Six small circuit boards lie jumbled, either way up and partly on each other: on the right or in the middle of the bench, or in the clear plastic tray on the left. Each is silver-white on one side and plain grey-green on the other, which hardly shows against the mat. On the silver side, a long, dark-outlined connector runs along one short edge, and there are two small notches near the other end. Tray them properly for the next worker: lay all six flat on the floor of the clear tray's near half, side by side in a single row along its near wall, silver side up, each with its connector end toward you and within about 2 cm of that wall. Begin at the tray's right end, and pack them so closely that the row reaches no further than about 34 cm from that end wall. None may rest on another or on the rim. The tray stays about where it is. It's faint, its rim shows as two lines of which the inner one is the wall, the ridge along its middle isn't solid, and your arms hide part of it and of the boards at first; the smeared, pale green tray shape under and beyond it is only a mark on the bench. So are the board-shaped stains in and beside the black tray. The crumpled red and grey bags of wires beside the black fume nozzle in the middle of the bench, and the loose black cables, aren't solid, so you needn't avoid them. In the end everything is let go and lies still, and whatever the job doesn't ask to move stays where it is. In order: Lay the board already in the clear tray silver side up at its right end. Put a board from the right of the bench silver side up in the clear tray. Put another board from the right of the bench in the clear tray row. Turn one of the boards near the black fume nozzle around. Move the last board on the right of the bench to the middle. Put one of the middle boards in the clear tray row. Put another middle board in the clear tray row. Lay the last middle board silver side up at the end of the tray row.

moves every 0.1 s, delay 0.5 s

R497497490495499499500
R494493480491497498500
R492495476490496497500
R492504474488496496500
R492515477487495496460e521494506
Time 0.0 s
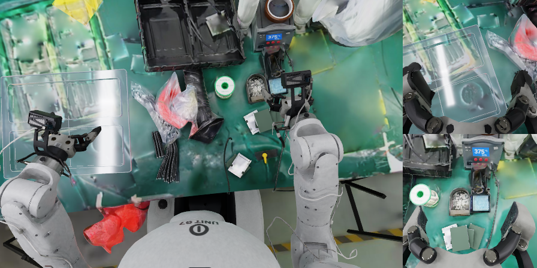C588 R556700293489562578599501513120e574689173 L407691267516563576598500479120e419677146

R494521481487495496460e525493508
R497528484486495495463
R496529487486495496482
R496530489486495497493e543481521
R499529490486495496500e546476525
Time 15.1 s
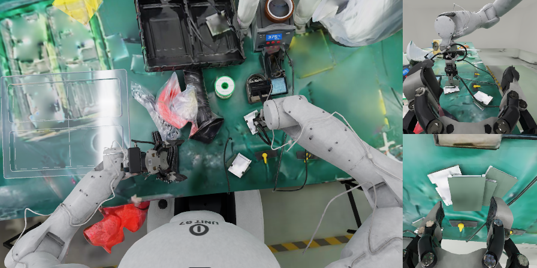C588 R551734267502600501597497522070e608650220 L485689237592463510510497401094e391671176

R498505497e500496504
R498505498e500495504
R500503501
R499503501
R498503500
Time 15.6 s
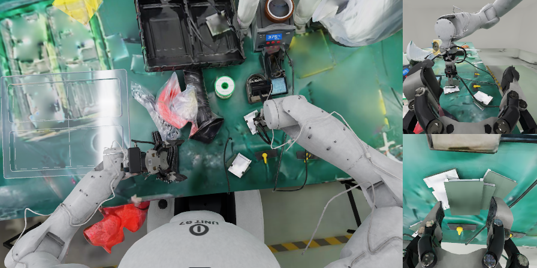C588 R552737268503600501598497522070e608650220 L485689237592463510510497401094e391671176

R498503499
R498503498
R498504498
R498504498
R498503497
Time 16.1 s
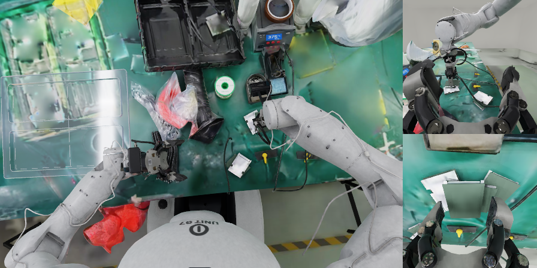C588 R552738268503600501598497522070e608650221 L485689237592463510510497401094e391671176

R498502498
R498502498
R498502498
R498503498
R498503498
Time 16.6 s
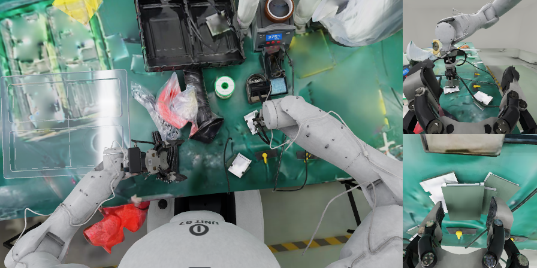C588 R552739268503600501598497522070e607650221 L485689237592463510510497401094e391671176

R498502498
R498502498
R498502498
R499502499e500497503
R499503499e500497503
R500500500
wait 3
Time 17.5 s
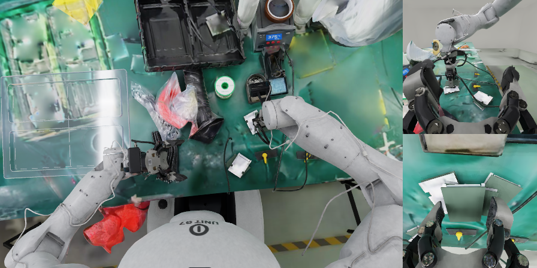C588 R552740268503600501598497522070e607650221 L485689237592463510510497401094e391671176

R499499499
R498497498
R498497498500500500460
R500498500500500500460
R501499500500500500460
R501500500499500500460
R500500500499500500460
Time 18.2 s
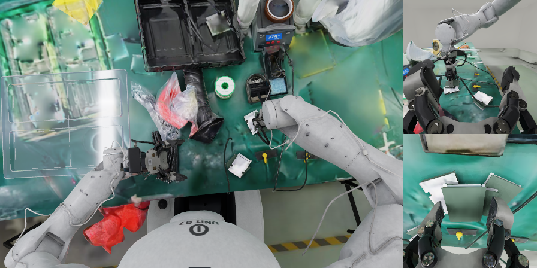C588 R551740268502600500597498522071e607649222 L485689237592463510510497401094e391671176

R500500500500501500460
hold
hold
hold
hold
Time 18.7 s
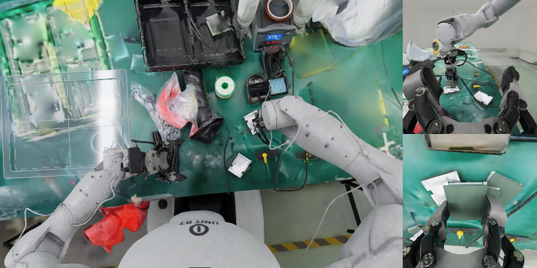C588 R551740267502600500597498523052e607649222 L485689237592463510510497401094e391671176

R500487500
R500475500
R496468502505495505490
R493468501508491510490
R491472496509489512490
R488475495510489512490
R486478491510488512490
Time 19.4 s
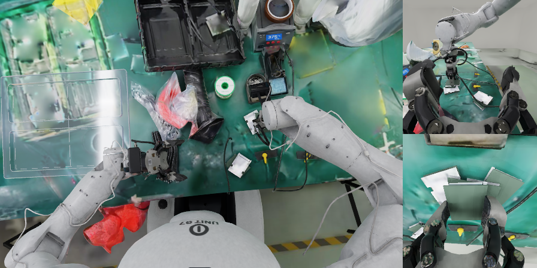C588 R551736266503600499598498522052e609647220 L485689237592463510510497401094e391671176

R485479491510488512490
R485480490510489512490
R484481490510489512490
R484482489509488512490
R484482489509488512490
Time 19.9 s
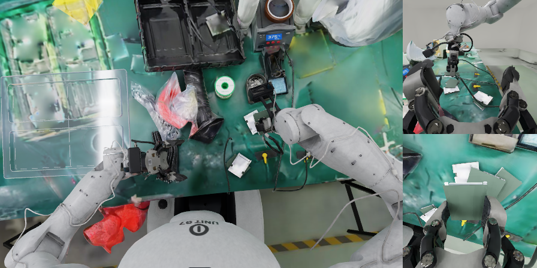C588 R546722265480597513590513542052e618641211 L485689237592463510510497401094e391671176

R484483490510489512490
R483484490510489512490
R483484489509488511490
R483484488509488511490
R483485488509489512490
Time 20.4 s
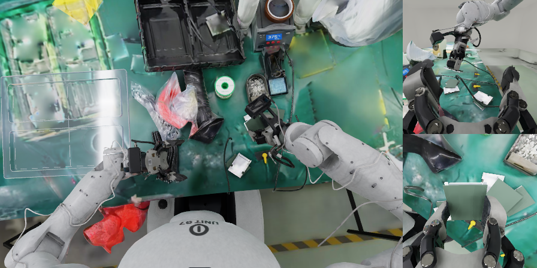C588 R537712259454586522574523563052e624636200 L485689237592463510510497401094e391671176

R483485488509489512490
R483485488509488512490
R483485488509488512490
R484486489509489511490
R484486489509489511490
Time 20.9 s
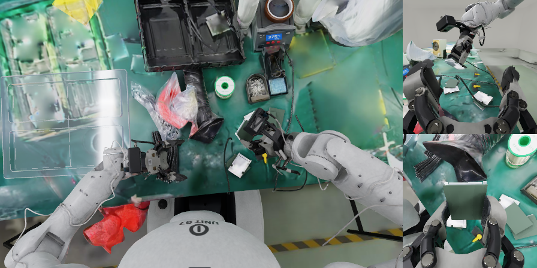C588 R528704255433570523554525580052e627633193 L485689237592463510510497401094e391671176

R482485488509488512490
R482485488509488512490
R481486489509488512490
R481486489509488512490
R480487489510488512490
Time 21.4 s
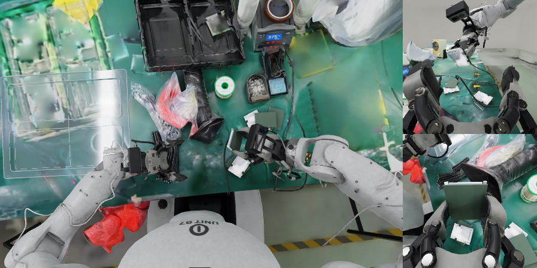C588 R519696249415549517530520593052e627632192 L485689237592463510510497401094e391671176

R479487490510488512490
R483491494506492508490e493518508
R488496498502497503490e495512504
R492498498501499502490
R493498498
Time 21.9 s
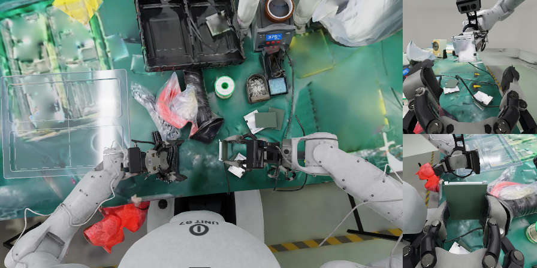C588 R510687243404526503505508600052e625637195 L485689237592463510510497401094e391671176

R493498497501498501490
R492498497
R492498498501498501490
R494498499
R498499499
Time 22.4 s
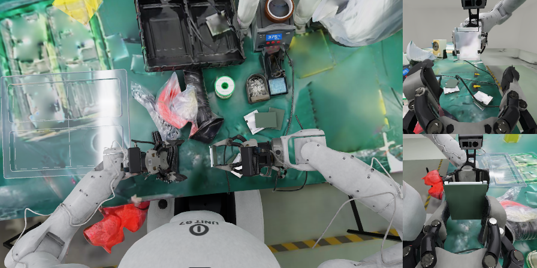C588 R503684240401516495495500600052e622643199 L485689237592463510510497401094e391671176

R499499500
hold
hold
R500499500523497502490 L505497500501501504500
R500499500545494503490 L511494500500500507500
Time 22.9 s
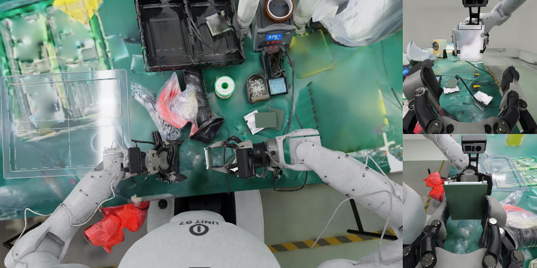C588 R500684239401515493493499600052e622645200 L485689237592463510510497401094e391670176

R500499498551492503490 L512490500500500508500
R500499499551492503490 L512490499500501508500e488489502
R500500499551493503490 L511490500500500508500e487488506
R500500499550493502490 L512491499501501509500
R500500499550492502490 L512490498500501508500
R500500499550492503490e499506496 L512488500500500508500
R500500500528496502490e499506495 L512492500501500505500
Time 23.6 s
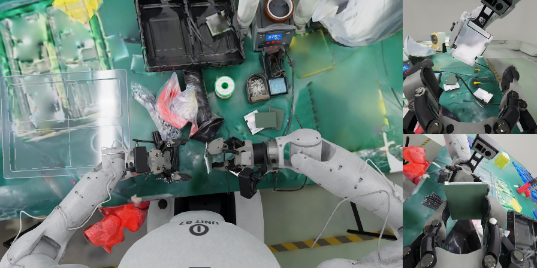C588 R500683240401513493487440579052e621645200 L489687238596473511510498401094e389669175

R500500501506500500490 L511495499
L510498500e501501508
L507497500e499499509
L506498500
L506499500
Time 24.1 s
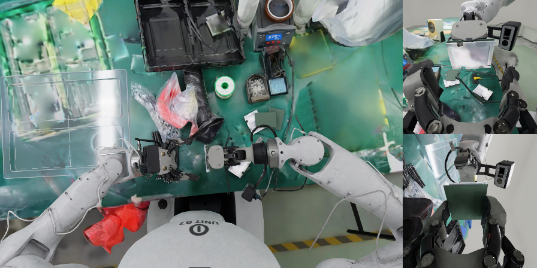C588 R500682240401512491488401501052e621646199 L495683239599489511510498401094e385665176

L506498501
L505498501
L505498501
L505498500
L504498500500500499460
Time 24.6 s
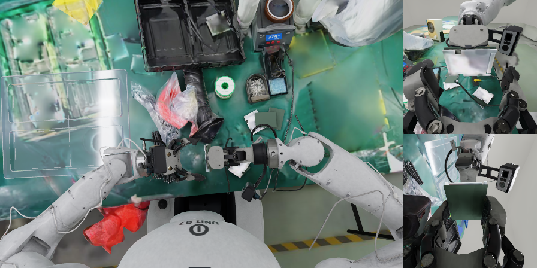C588 R500682240401512491488401498052e621647198 L499682239599489510510499401094e385665178

L502499500500500499460
L501499501500500500460e498498504
L500500500500500500460e498498504
L500500499500500500460
L500500499500500500460
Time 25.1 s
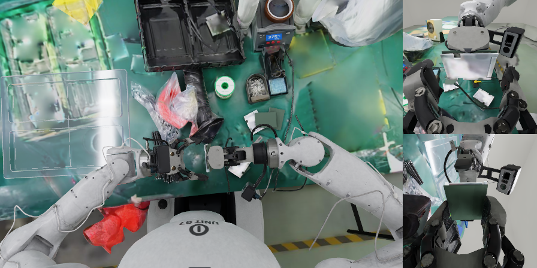C588 R500682240401512491488401498052e621647198 L502681239599489510510499401082e386666179

hold
hold
hold
hold
R500500500500500500521
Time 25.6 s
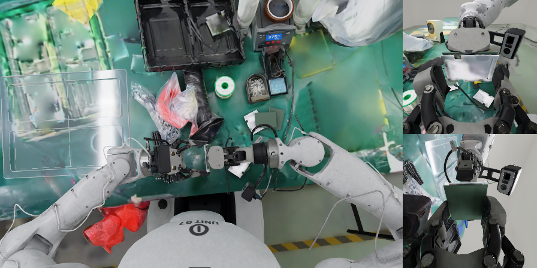C588 R500682240401512491488401497052e621646198 L502681239599489511511499401071e386666180

R500500500500500500521
R500500500500500500518
hold
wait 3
R511499501499501500500 L490502500500500501490
R522498502498502499500 L481504500500500503490
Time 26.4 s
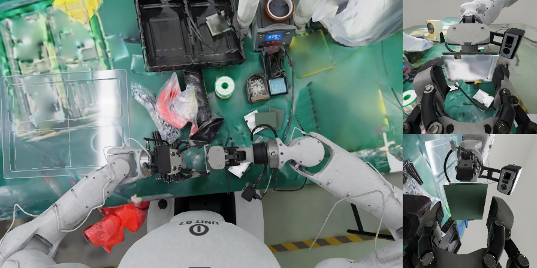C588 R500682240401512491488401497072e622646198 L502681239599489511511499401071e385666180

R526505505494506493500 L474509500499501509490
R524509506491510490500 L473511500499501514490
R521510507491512489500 L472513501500500516490
R519512507491512489500 L473513500500500516490
R517513507490512490500 L473515500500501516490
R517514508490512490500 L473514501500501516490
R517515508491511489500 L473515502500500516490
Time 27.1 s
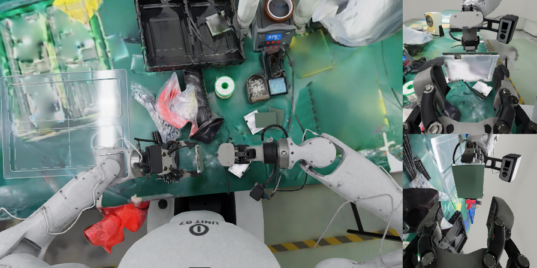C588 R509684243402519499480402507072e625640194 L492685239599501510510498401071e379658179

R516515509491511489500 L474514501500500516490
R515514510491512490500 L474515501499500516490
R515513510491512490500 L474515501500501516490
R515514509490511489500 L473515502500501516490
R514513510491511489500 L473514503500500516490
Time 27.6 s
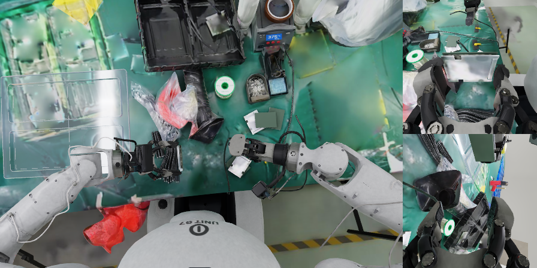C588 R518691247409538514466410527072e628633188 L480692238596527510510500401071e371645179

R513513511492511490500 L474514503500500516490
R513513510491511491500 L474513503500501515490
R513514510491511490500 L474513503500501515490
R514514511491511490500 L474514503500500516490
R513513511491512490500 L474513502500500516490
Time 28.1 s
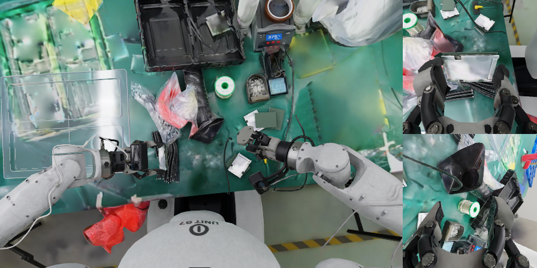C588 R527701253426562525457427553072e628631188 L465702238582557508510500400071e366632180

R514513512491512490500 L474513502500501515490
R512513511491511490500 L474514503500501515490
R513514512492511490500 L475514503500500516490
R513514512492511490500 L476514502500500516490
R514514511491512490500 L477513502500501515490
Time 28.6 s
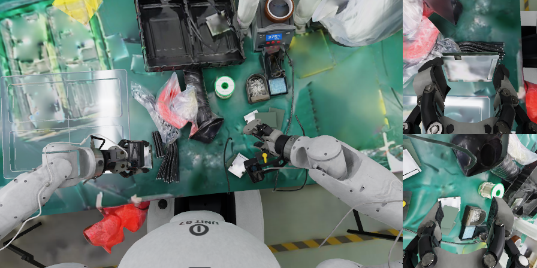C588 R536709258446580527459447574072e626636193 L451710238562578506509500400071e365626181

R513514511491511490500 L476514503499501515490
R512516510490511490500 L476514503499500515490
R512516510490511489500 L476515503500500515490
R512516510491511490500 L477516503500500514490
R506509507495507494500 L487510503500500508490
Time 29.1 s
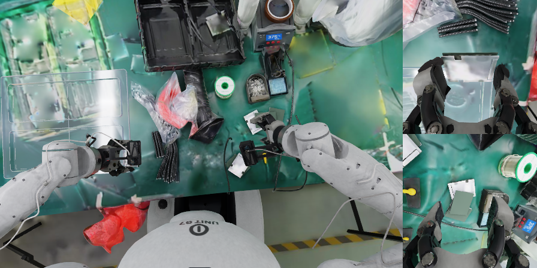C588 R543717263468592522469468590072e621643201 L436718238535593504508501400070e366628182

R506509506496506495500e493496517 L489509503500500507490
R507510505494507494500e492494519 L486511503500500509490
R509510506495506493500 L488511501500500508490
R505506505497503496500 L493507501500500505490
R503507502498502498500 L495506502
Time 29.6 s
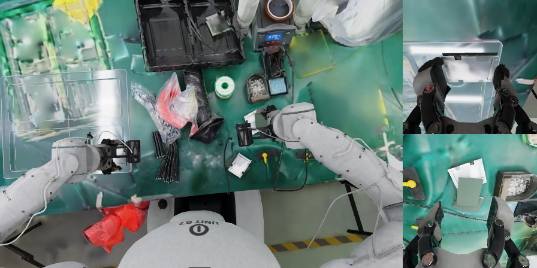C588 R549724267487599512482486597072e615649211 L425725238513599502507501400070e367634183

R503508502499502498500e497493509 L496507503500499502490
R503508501e498491509 L496507501
R503505503499500498500 L498505501
R503505503 L497505501500500501490
R502505502499501499500 L498505500
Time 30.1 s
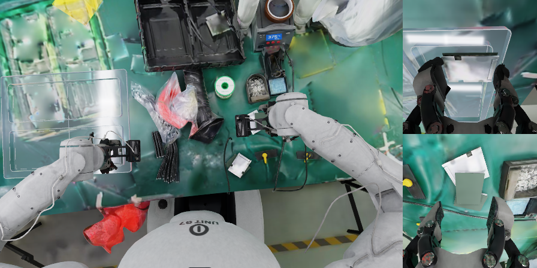C588 R552728269497600505490495599072e611648217 L420730238501600501507501400070e368638184

R502506501 L498505500e500499504
R501506500499501499500e498494506 L498505500e500498504
R501504499e499493506 L497502502
L498500502
L499500502
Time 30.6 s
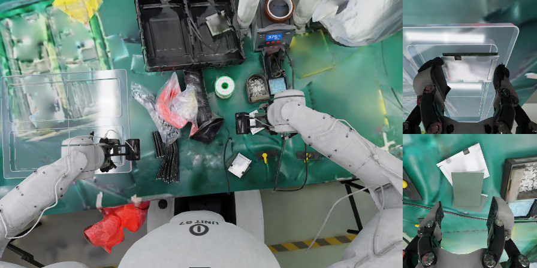C588 R553731270499600503492497600072e610647220 L418732239498600501508501400070e369640184

L499500502
L499500502
L499500502
L499500502
hold
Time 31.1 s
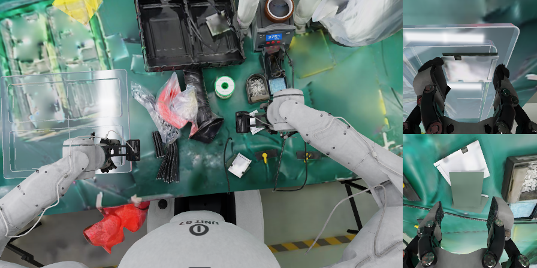C588 R554733270501600502494498600072e609645222 L418734238498600500507500400070e369639185

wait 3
R500502500500500500490 L500502501
R500505500500500500490 L501504501
R500507499500500500493 L501505501
R500506498 L501504500
R500506498 L501504500
R500506499 L501505500
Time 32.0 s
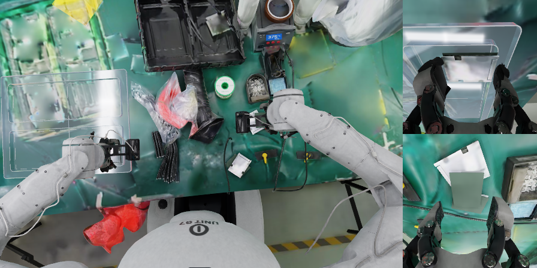C588 R554733270500600502494498600069e609646222 L417734239498600501508501400070e369640185

R500507498500501500500e499497504 L501506499
R500506498e499496504 L501505499
R501505500 L501505498
R500505501 L501505498
R500506500 L501506498
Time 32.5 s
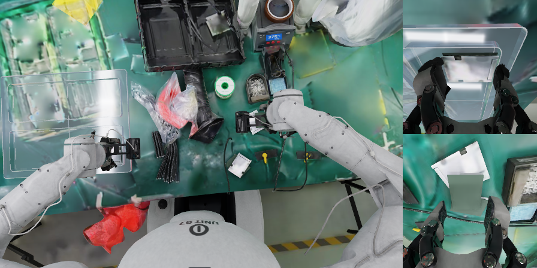C588 R554735270500600502494498600062e609646222 L417736240498600501508501400070e370641185

R500506499 L501505498e500499505
R500506498 L501505498e500498505
R500505499 L499503500
R500505499 L499503500
R500504499 L500503500
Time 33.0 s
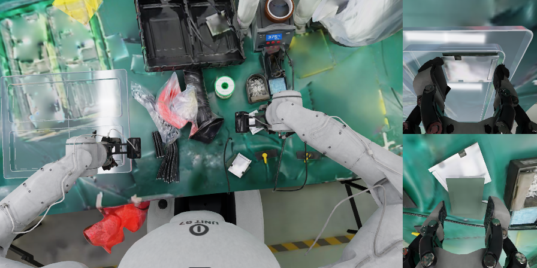C588 R554738270500600503495497600062e608646223 L417739240498600501508502400070e370642186

R500504498 L502504499
R500504498 L504504499
R500504498 L504503498
R500504499 L503503498
R500503499499500500460 L502502499500500501514
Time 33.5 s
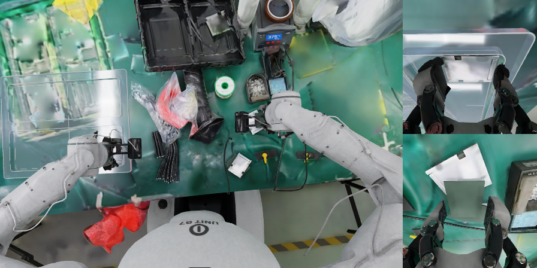C588 R554740270500600503495497600062e608646223 L417740240498600501507501400070e370642187

R499502499499500500460 L502501499500500501507
R499502499500500500460 L501501499500500500505
R499501499500500500460
R499501499500500500460
R500502499
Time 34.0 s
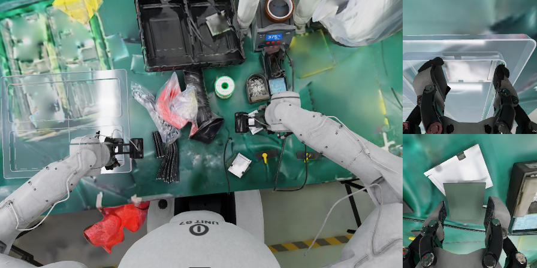C588 R554741270500600503495497600056e607647223 L418742240498600501507501400071e371644187

R500502499
R500501498
R500501498
R500502499
R500502499
R500501499
R500501499
R500502499
R500491499 L500488500
R500481498 L501477500
R498472500500499504490 L505470503501500493500
R495469500501499508490 L510468503502500486500
R491469498501500513490 L512471501501500484516
R487471494500500516490 L517475498501500483516
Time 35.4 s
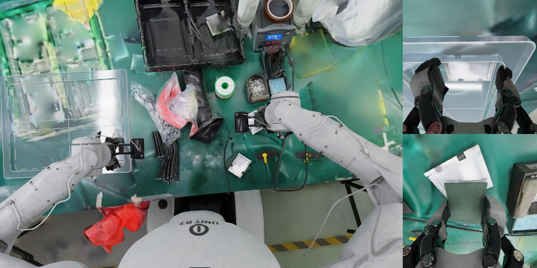C588 R554741270500600502495498600051e608646223 L419741239498600501508501400077e371643187

R486474493500500516490 L519477498501500482511
R484475492501500516490 L520478498501500482500
R482476490500500516490 L521480498500500483500
R482478488499499516490 L522481498500500483500
R481480488500499516490 L522482498501500482500
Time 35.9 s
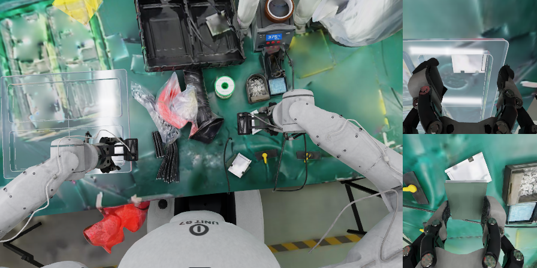C588 R550727267482598500495499600051e614641218 L426726239522598503508501400091e366630184

R481481487500500515490 L521483498501499482500
R481481486500499515490 L522484498500499482500
R480481487500499516490 L522484497500500482500
R481481487499500516490 L523484498500499482500
R481481486499500515490 L524484498500499482500
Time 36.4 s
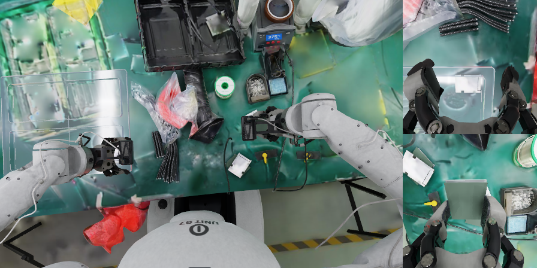C588 R541716262456590499494499600051e620638210 L437716239551586505508501400093e365621182

R481482486500499515490 L524484498500500482500
R480482486500499516490 L524484498500500482500
R480482486499499516490 L524484498500499482500
R480482487499499516490 L525483498501499481500
R480482487499500516490 L525483498501499481500
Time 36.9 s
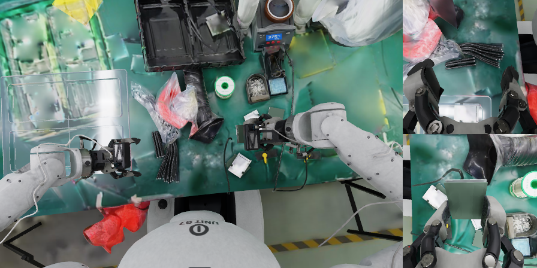C588 R529705255430571497494499600051e623636203 L451705238579561508510500400093e365622181

R480482486499500515490 L525484498500499481500
R480482486499499515490 L525484498500500481500
R479482486500499516490 L525484499500500482500
R477484487500499516490 L525484500500499482500
R475485486499499516490 L526485499500499481500e517538496
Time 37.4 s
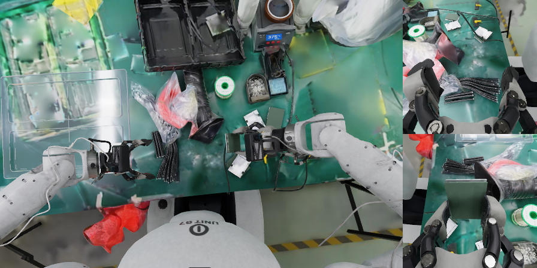C588 R519695249413549495494499600051e624637200 L463696238594533509510500400093e366630181

R481492490499499510490 L520491499500500488500e514529496
R489499493499499503490 L512496501500500495500
R493499497 L507497502
R494499496 L506497501500500498500
R494499497500500501490 L506496501
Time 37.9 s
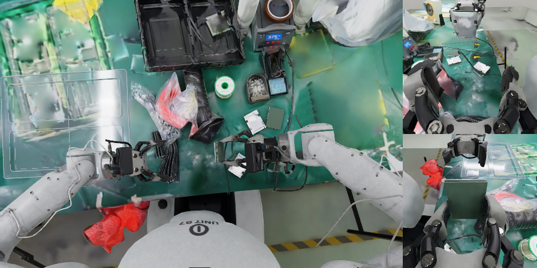C588 R507685242403522494494498600051e624640199 L476687237599499510510499401093e370644181

R494499497 L506497501
R494499496499499501490 L506497501500500499500
R495499496 L507496501
R497500497 L504498501
R498501498 L502498501
